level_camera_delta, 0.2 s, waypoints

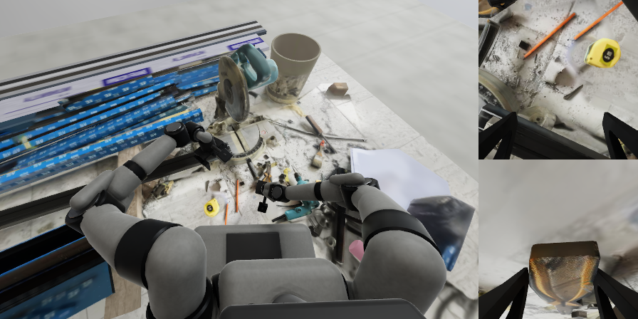R 171 927 338, 11 93 36, -96 1 27, 56. L -75 685 364, 21 96 -21, -66 -2 -75, 75. Camera 946, 3 88 48, 100 -3 0

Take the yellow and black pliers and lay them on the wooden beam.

R497488496499499501460 L500500500500500500501
